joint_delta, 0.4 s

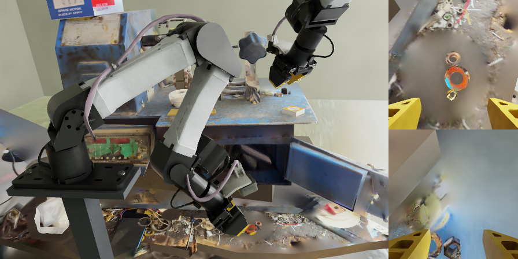R joints 23 128 90 -20 -9 -17, 489 -77 294, 43 35 -83, 66 -75 2, 46. L joints -49 162 37 73 10 12, 189 49 46, 26 -57 -78, -91 -42 1, 58. Camera -409 4 545, 90 19 -40, 17 -98 -9

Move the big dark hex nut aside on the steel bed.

R491499482502475485494 L500500500500500500499
